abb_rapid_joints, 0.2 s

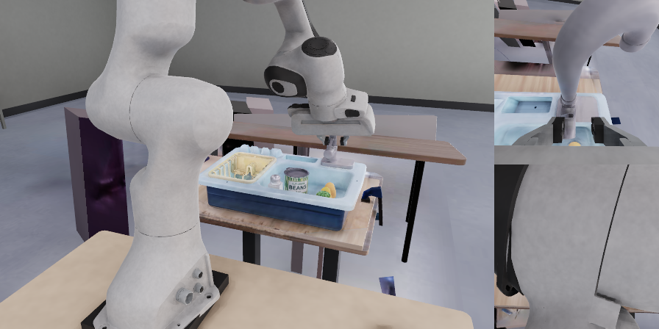R joints -8 8 -6 -142 87 177 -56, 468 -199 160, 49 -9 -86, -1 -100 10, 31. Camera -474 -352 467, 85 36 -37, 39 -92 -1
MoveAbsJ [-8.0,8.1,-5.9,-141.5,87.0,177.5,-55.8], vmax, fine, tool0;
g_MoveTo 30.9;

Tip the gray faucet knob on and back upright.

MoveAbsJ [-8.4,8.9,-6.6,-140.7,84.7,176.1,-54.6], vmax, fine, tool0;
g_MoveTo 32.7;
